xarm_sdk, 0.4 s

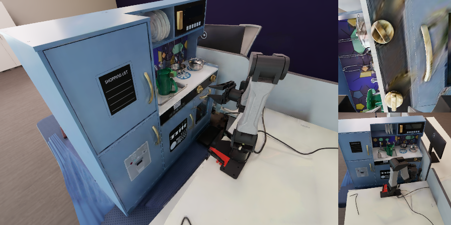R 245 -184 130, 100 -6 -6, -5 16 -99, 44. Camera -58 464 599, 51 -56 -65, -77 -64 -6
arm.set_servo_cartesian([244.7, -184.5, 129.8, -93.5, 9.2, -94.1])
arm.set_gripper_position(510)

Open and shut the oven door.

arm.set_servo_cartesian([238.3, -228.8, 68.1, -108.4, 4.0, -98.6])
arm.set_gripper_position(508)
